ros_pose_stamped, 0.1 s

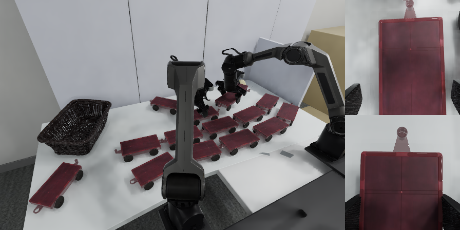R 440 -202 64, 16 -36 -92, -92 -39 -1, 75. L 404 7 67, 6 -43 -90, -99 5 -9, 93. Camera -229 435 569, 74 -33 -58, -41 -91 0
right_pose: {position: {x: 0.4396, y: -0.2022, z: 0.0639}, orientation: {x: 0.815, y: -0.544, z: 0.170, w: 0.105}}
right_gripper: {position: 0.0746}
left_pose: {position: {x: 0.4040, y: 0.0067, z: 0.0667}, orientation: {x: 0.664, y: -0.713, z: 0.182, w: 0.130}}
left_gripper: {position: 0.0933}

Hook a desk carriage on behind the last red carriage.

right_pose: {position: {x: 0.4394, y: -0.2024, z: 0.0639}, orientation: {x: 0.815, y: -0.544, z: 0.170, w: 0.104}}
right_gripper: {position: 0.0620}
left_pose: {position: {x: 0.3991, y: -0.0097, z: 0.0903}, orientation: {x: 0.659, y: -0.706, z: 0.198, w: 0.168}}
